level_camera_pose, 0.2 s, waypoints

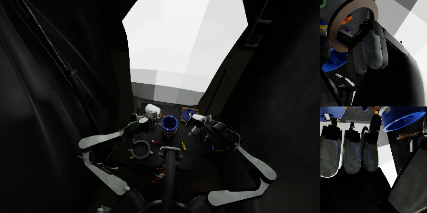R 212 1020 508, -87 47 -16, 1 -31 -95, 73, tips 35 120 70, 39 22 78, 22 74 4, 36 74 -10, 49 73 -28. L -27 1007 568, 16 99 -4, 11 3 99, 11, tips 24 -89 82, 24 -50 82, 23 -73 23, 40 -70 13, 57 -68 2. Camera 1168, 2 83 56, 100 -3 0
R553755377413547484501469405073t500500500i500500500m500500500r500500500l500500500 L493752392516599496511503599011t500500500i500500500m500500500r500500500l500500500

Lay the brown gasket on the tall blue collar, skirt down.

R553755377413547484501469405069 L517747385516599494523502597000
